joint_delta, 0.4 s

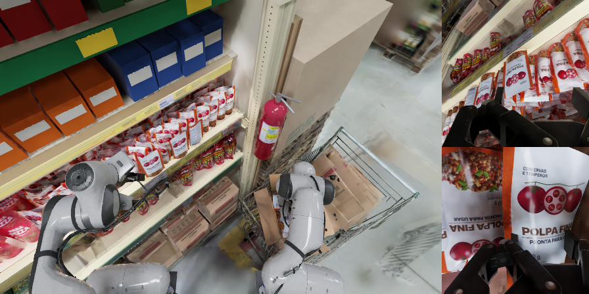R joints -12 76 -4 -91 127 167 -55, 517 -458 -388, 38 4 -93, 92 9 38, 59. L joints 3 -62 7 -160 4 126 7, 349 330 293, 47 1 -88, 3 100 3, 89. Camera -93 -9 1133, 57 -1 -82, -1 -100 1

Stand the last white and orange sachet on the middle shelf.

R483288517298478502500460 L500500500500500500500501
